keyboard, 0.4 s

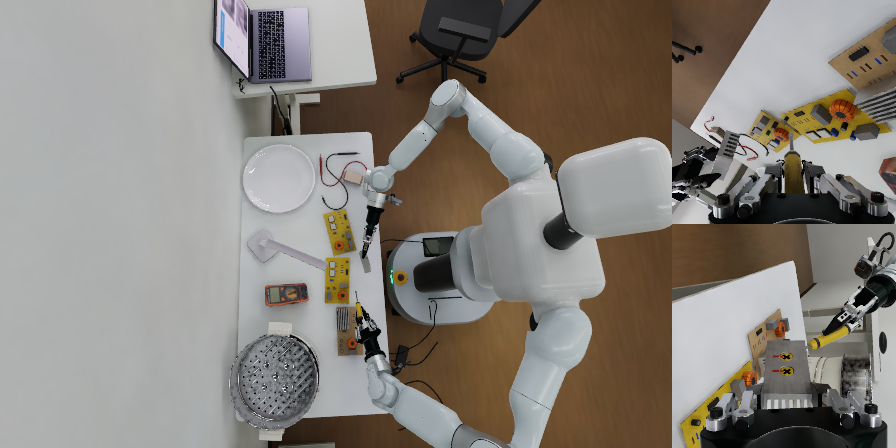R 106 1307 190, -22 36 -90, -15 -93 -34, 44. L 87 1304 -16, -23 53 82, -74 45 -50, 17. Camera 1452, 0 97 23, 100 0 0

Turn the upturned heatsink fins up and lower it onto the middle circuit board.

R> r3 w2 i1 q9 j23 x44 L> d6 f8 w6 i7 q15 l8 x15
